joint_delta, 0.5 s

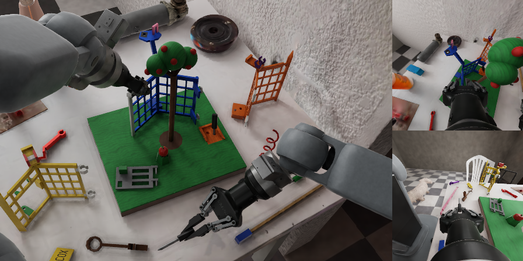R joints -52 54 -12 97 3 -9 -61, 331 28 42, -6 82 -56, 99 12 7, 14. L joints 142 68 -69 -72 -104 19 20, 640 15 159, 29 -49 -82, -85 -52 1, 24. Camera 66 184 845, 51 -28 -81, -38 -92 8

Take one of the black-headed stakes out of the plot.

R469527517449520534491486 L500500500500500500500501
